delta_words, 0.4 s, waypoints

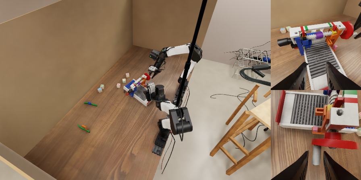R 137 908 1045, -44 83 -35, -80 -18 57, 28. L 85 882 841, -48 36 80, 85 -3 53, 32. Camera 1046, 0 72 70, 100 0 0

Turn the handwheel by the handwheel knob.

R left 12 up 68 away 17 tipnear 4 tipleft 1 close 6 L right 0 tipaway 0 open 1
